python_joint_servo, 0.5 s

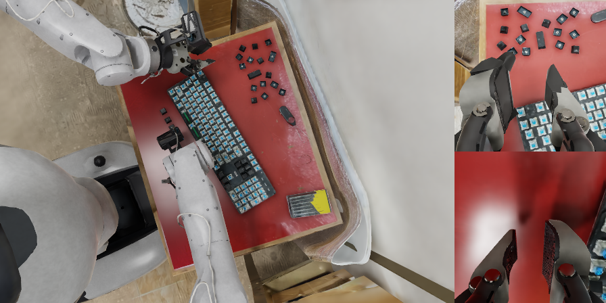R joints -11 -80 -18 -86 -22 -13 71, 305 13 16, -5 -1 -100, 99 12 -5, 21. L joints 32 -17 -13 -127 8 45 -12, 460 248 212, 82 -11 -57, -12 -99 1, 23. Camera 383 -48 1068, 3 7 -100, 92 -40 0
right.servo_j([-0.191, -1.400, -0.322, -1.499, -0.380, -0.224, 1.231])
right.gripper.move(0.021)
left.servo_j([0.563, -0.300, -0.227, -2.218, 0.147, 0.793, -0.212])
left.gripper.move(0.023)

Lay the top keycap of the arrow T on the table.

right.servo_j([-0.127, -1.393, -0.280, -1.554, -0.348, -0.202, 1.281])
right.gripper.move(0.022)
